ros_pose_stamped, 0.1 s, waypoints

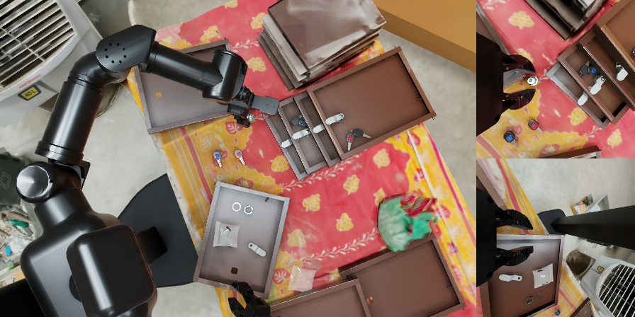R 167 -266 52, -27 48 -83, 68 71 19, 44. L 503 212 27, 16 -18 -97, -74 -67 0, 44. Camera 340 6 1229, 5 8 -100, 86 -51 0
right_pose: {position: {x: 0.1667, y: -0.2658, z: 0.0516}, orientation: {x: -0.331, y: -0.898, z: -0.187, w: 0.222}}
right_gripper: {position: 0.0443}
left_pose: {position: {x: 0.5031, y: 0.2122, z: 0.0274}, orientation: {x: 0.906, y: -0.404, z: 0.111, w: 0.052}}
left_gripper: {position: 0.0440}

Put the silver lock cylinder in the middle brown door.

right_pose: {position: {x: 0.1670, y: -0.2660, z: 0.0517}, orientation: {x: -0.330, y: -0.899, z: -0.186, w: 0.218}}
right_gripper: {position: 0.0441}
left_pose: {position: {x: 0.5021, y: 0.2121, z: 0.0239}, orientation: {x: 0.906, y: -0.405, z: 0.109, w: 0.052}}
left_gripper: {position: 0.0000}
